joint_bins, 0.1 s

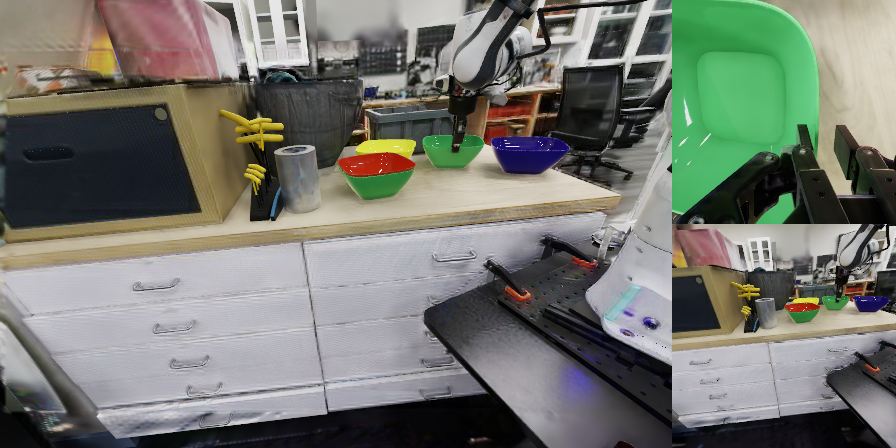R joints -4 4 -7 -136 -18 153 -44, 549 -124 89, 22 -20 -96, -70 65 -30, 23. Camera -96 573 308, 82 -33 -47, -42 -91 -8

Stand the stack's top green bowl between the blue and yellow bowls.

128 128 128 128 128 128 128 68
